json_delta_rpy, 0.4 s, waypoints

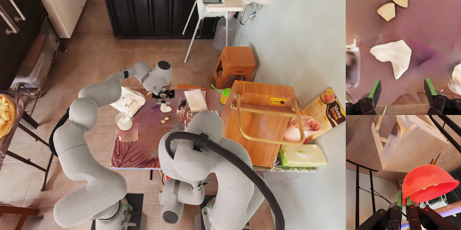R 162 -75 -46, 61 -17 -77, 54 80 25, 5. L 667 53 60, 6 4 -100, -6 100 4, 77. Camera -106 -15 1124, 52 0 -85, 2 -100 1

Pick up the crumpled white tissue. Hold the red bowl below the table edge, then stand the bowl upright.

{"right": {"position": {"x": 0.1, "y": 0.0, "z": 0.3}, "rotation": {"roll": 0.0, "pitch": 0.1, "yaw": 0.0}, "grip": 0.00}, "left": {"position": {"x": -0.1, "y": -7.4, "z": 4.8}, "rotation": {"roll": -2.9, "pitch": 6.4, "yaw": 0.5}, "grip": 0.89}}
